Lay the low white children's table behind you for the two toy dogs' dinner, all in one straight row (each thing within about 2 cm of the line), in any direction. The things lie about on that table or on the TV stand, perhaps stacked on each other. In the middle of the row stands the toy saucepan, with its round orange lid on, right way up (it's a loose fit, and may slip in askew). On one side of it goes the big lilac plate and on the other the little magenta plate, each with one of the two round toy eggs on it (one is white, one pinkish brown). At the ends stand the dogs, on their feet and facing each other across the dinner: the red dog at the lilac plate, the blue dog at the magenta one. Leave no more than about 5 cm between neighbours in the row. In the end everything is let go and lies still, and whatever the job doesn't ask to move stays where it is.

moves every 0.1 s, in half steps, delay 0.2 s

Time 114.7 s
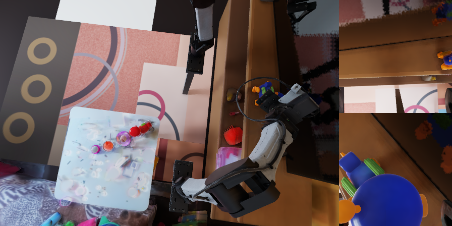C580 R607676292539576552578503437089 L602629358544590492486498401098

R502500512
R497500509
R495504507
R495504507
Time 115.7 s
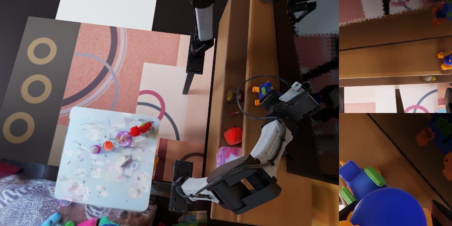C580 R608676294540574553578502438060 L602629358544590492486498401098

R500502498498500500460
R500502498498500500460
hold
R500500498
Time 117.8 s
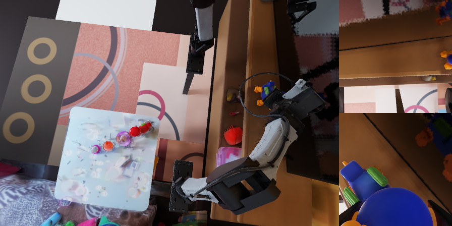C580 R608670294540575552578502437061 L602629358544590492486498401098

hold
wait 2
R467480507502496498490
R434456516505490493490
R408458518505484495490
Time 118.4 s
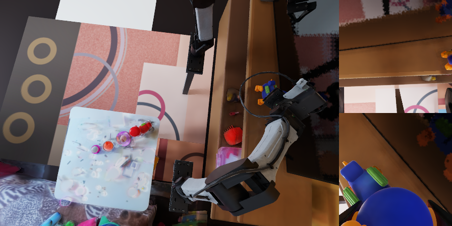C580 R607669294540575553578502438061 L602629358544590492486498401098

R402478517502484498490
R412508510496486503490
R412530506493488505490
R411532502491488505490
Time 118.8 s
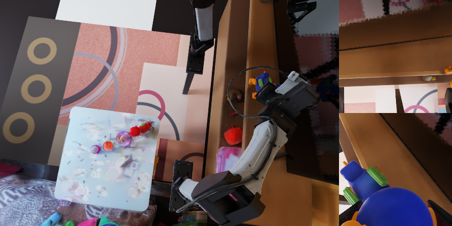C580 R592658299538570561584500446061 L602629358544590492486498401098

R413526499493488505490
R415522497494488503490
R414526493494488503490
R414532493492488503490
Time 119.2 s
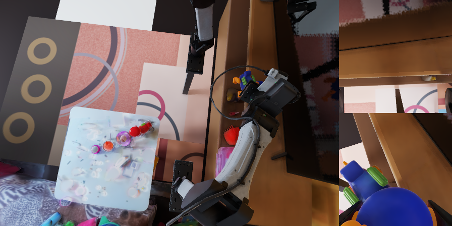C580 R578658301531570564589501455061 L602629358544590492486498401098

R416534491492488503490
R417536489492488503490
R419538486492488503490
R419540486492488503490
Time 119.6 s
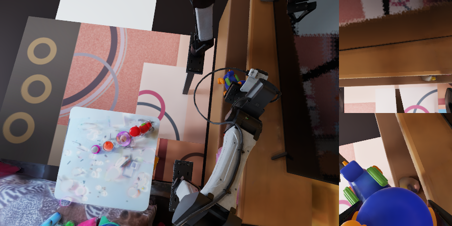C580 R562659301524571567594501465061 L602629358544590492486498401098

R419542484492488501490
R420544482492488501490
R422548480490488502490
R424552477490488502490
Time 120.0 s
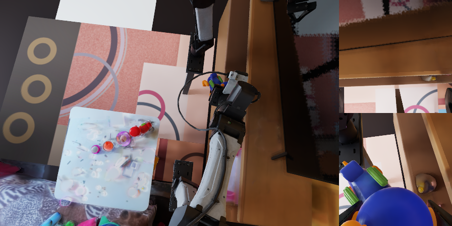C580 R548661300516570569597501476061 L602629358544590492486498401098

R424554477490486502490
R425556473490486502490
R425558473490486502490
R427558473490486502490
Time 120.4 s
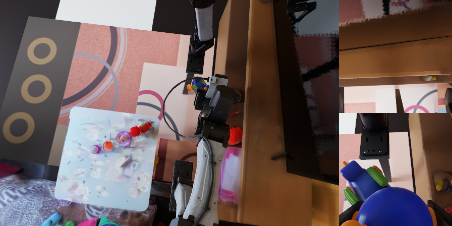C580 R533664299508571570599502488061 L602629358544590492486498401098

R427562471488486500490
R428566469488484500490
R428566469488484500490
R432570468488484500490
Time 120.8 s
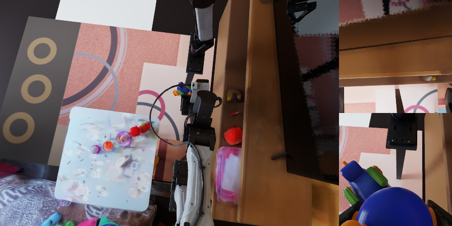C580 R519669296498571570600502500061 L602629358544590492486498401098

R432570466488484498490
R434572464488484498490
R459560470490492498490
R461560472490492498490
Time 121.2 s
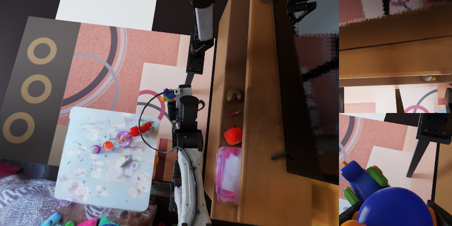C580 R506676293489572568599502514061 L602629358544590492486498401098

R455564471487490496490
R440574465485486496490
R461570468485492496490
R462578465483492495490
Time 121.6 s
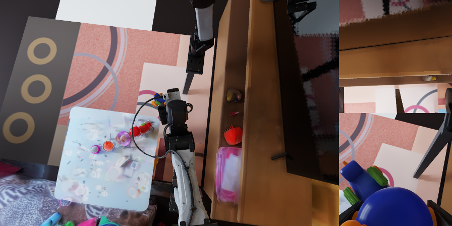C580 R496679291482571568597502524061 L602629358544590492486498401098

R458582464483488495490
R443590460483484495490
R441590457483482493490
R440588455483482493490
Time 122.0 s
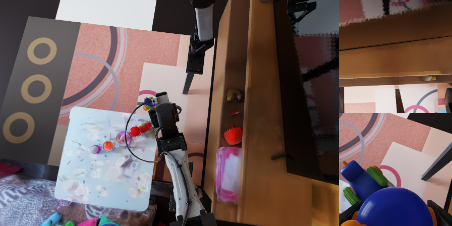C580 R487685288476572565594502533061 L602629358544590492486498401098

R441582457483482493490
R441580457484484490490
R441578457484484490490
R443576458486484490490
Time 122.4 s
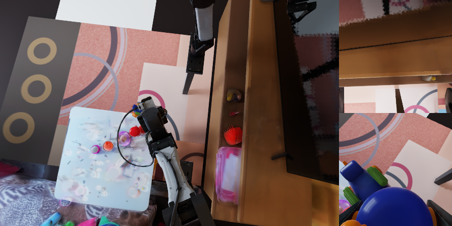C580 R473691285466573560588503547061 L602629358544590492486498401098

R445572462486484490490
R444568464488484490490
R441560471490486489490
R434550480495486491490
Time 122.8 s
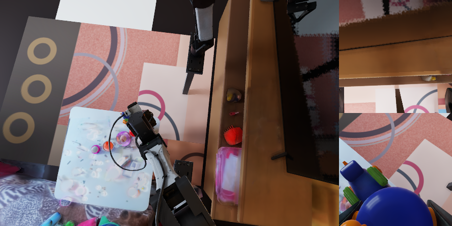C580 R460698279459575552581503559061 L602629358544590492486498401098

R431544486497488492490
R433544486497488492490
R435548484495488493490
R435550484495490493490
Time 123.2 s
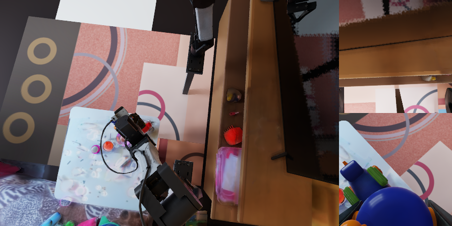C580 R446702276454575547573503568061 L602629358544590492486498401098

R435550484497490492490
R434550482496490490490
R436552482496490490490
R436554482496492490490
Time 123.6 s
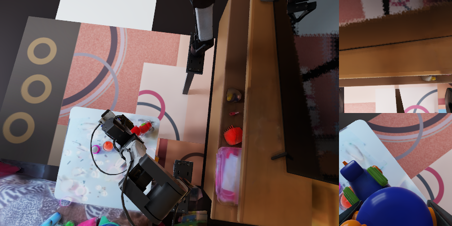C580 R433706273449575542566503575061 L602629358544590492486498401098

R438560479496492490490
R440562477496492490490
R442564477496492490490
R442562477499492492490
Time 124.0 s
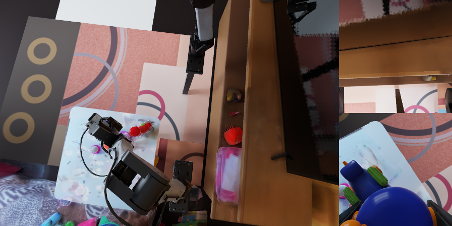C580 R419709270446576537559503581061 L602629358544590492486498401098

R441564475499492492490
R443566472499494492490
R444570468498494490490
R448572466498494490490
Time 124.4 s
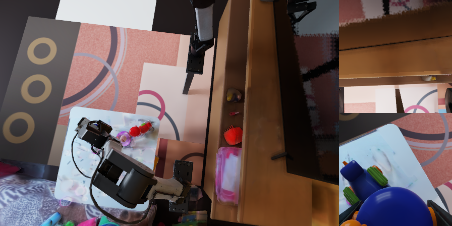C580 R406714266443575532552503585061 L602629358544590492486498401098

R452574463498494490490
R456578462498494490490
R457580460498494490490
R461582458498494488490
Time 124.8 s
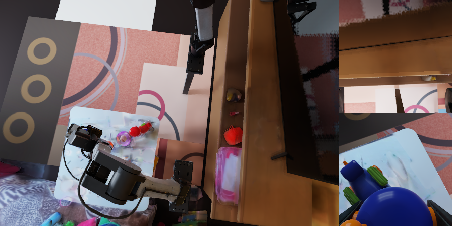C580 R394719260440575528546503589061 L602629358544590492486498401098

R462582453498494488490
R466584451500494488490
R472590448500494488490
R478596447500494486490
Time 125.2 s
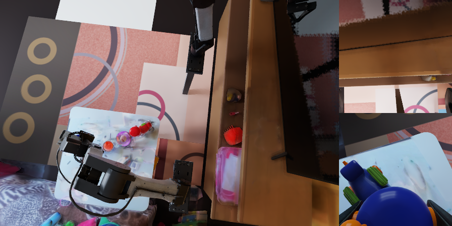C580 R382725253437574524539503592061 L602629358544590492486498401098

R482600448498494486490
R484598450500494488490
R501584465500498488490
R505580469500500488490
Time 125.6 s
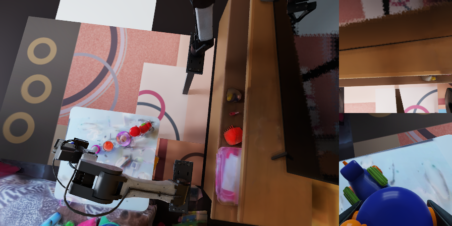C580 R374732244436574519532503595061 L602629358544590492486498401098

R504576475500500490490
R502574475500500490490
R511572478500500488490
R511568482500502490490
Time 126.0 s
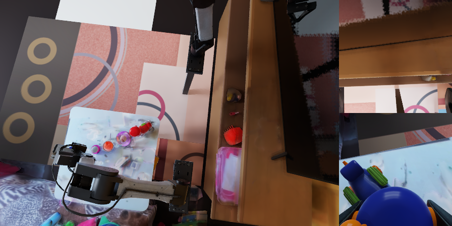C580 R370737239436575517529503596061 L602629358544590492486498401098

R510566488501504492490
R511564492501504494490
R517562493501504492490
R520562497501504492490
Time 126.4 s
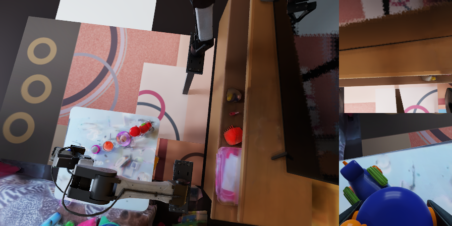C580 R368740237435574516527503596061 L602629358544590492486498401098

R520564499503504491490
R522564499503504491490
R522560499501506492490
R518556499501504492490
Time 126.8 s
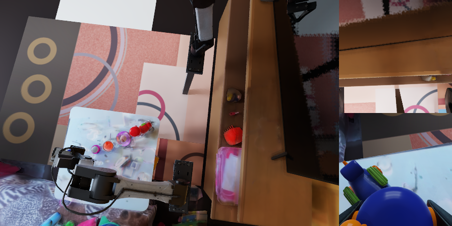C580 R367742237434573516527503596061 L602629358544590492486498401098

R516550501501504494490
R518550501503504491490
R524552498500504490490
R526554498500504490490
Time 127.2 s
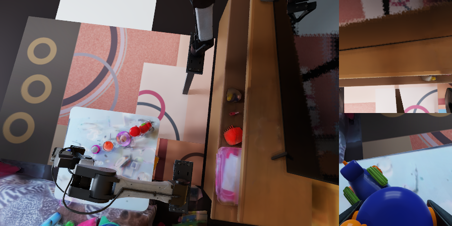C580 R366742237433572516527503596061 L602629358544590492486498401098

R528556498500504490490
R528556498500504490490
R526548498500504490522
R516528500501504494522
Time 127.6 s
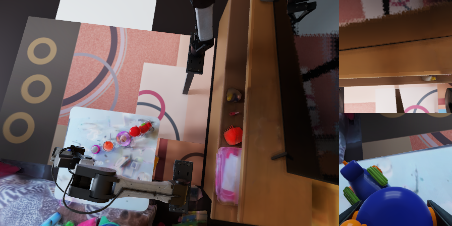C580 R367745237434573517527503596061 L602629358544590492486498401098

R504508501502504498519
R504504501
R504504501
R504506499
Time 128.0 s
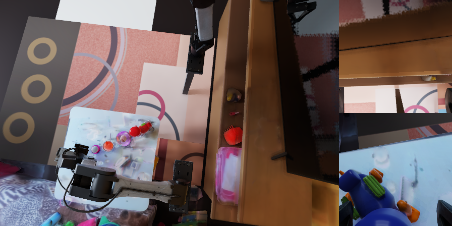C580 R369748237436574518529502596082 L602629358544590492486498401098

R504506499
R504506499
R504506499
R504506499
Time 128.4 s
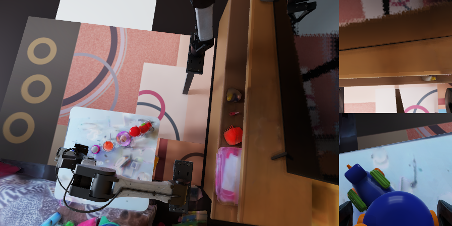C580 R369748237436575519530502596082 L602629358544590492486498401098

R504504499
R504504499
R504504499
R504504499
R502504500
R502502500
R502502500
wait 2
R496478501500498502500
R490454502501498506500
R488430502501498508500
R486406500502500512500
R482376501502500516500
R480360501503500518500
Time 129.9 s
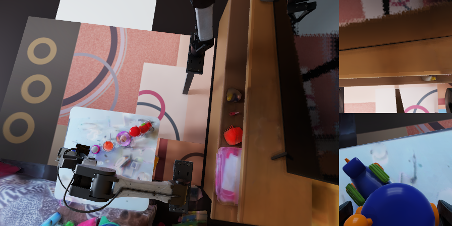C580 R371747236437576518530501596082 L602629358544590492486498401098

R495374497501498508500
R515396494497498496500
R529424491494498485517
R529438491493498481517
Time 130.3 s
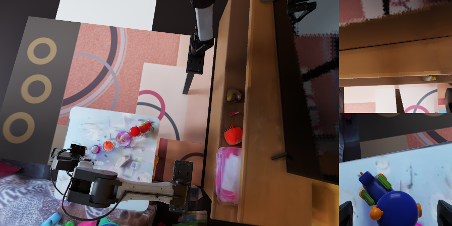C580 R371733236437576518530501596082 L602629358544590492486498401098

R521444493494500485508
R510446496495500493500
R496444499496500501500
R488442502497500505500
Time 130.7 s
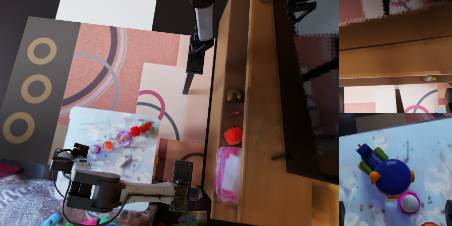C580 R380733234452587515530500595097 L602629358544590492486498401098

R486442502497500505500
R484442502497500505500
R482440503497500505500
R478438503497500509500
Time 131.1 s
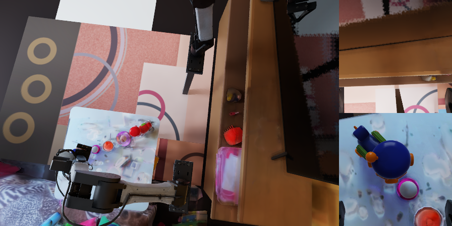C580 R384734234459590514530499596097 L602629358544590492486498401098

R472436504498500512500
R469438507498500514500
R469440507498500514500
R469440507498500514500
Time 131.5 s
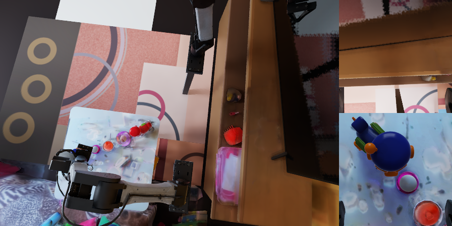C580 R385734233461591513529499596097 L602629358544590492486498401098

R471440507498500514500
R473446506500500512500
R480464503499500508500
R494490503
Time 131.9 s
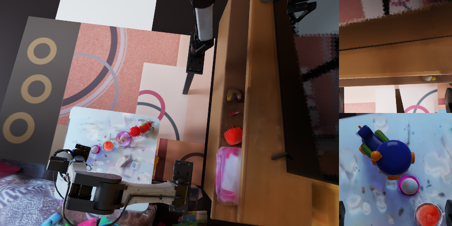C580 R382728233457589512529501596097 L602629358544590492486498401098

R506508501
R508510501
R508510501
R508510501
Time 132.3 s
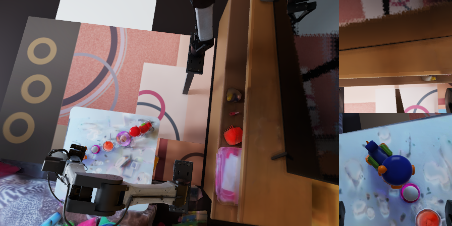C580 R380725233455588512529502596097 L602629358544590492486498401098

R507510503
R507510503
R506508501
R506508499
R506508497
R506508497
R506508499
R506508497
R506508499
R506508499
R504508497
R504506499
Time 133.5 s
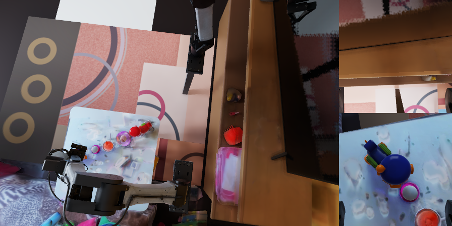C580 R381726234455589512529502596097 L602629358544590492486498401098

R502506500
R502506500
R502504500
hold
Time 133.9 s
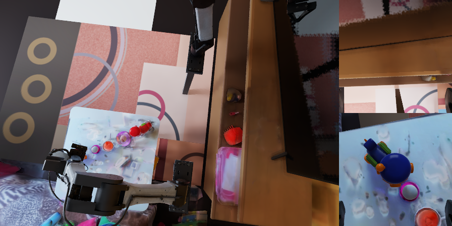C580 R381726233455589512529502596097 L602629358544590492486498401098

done
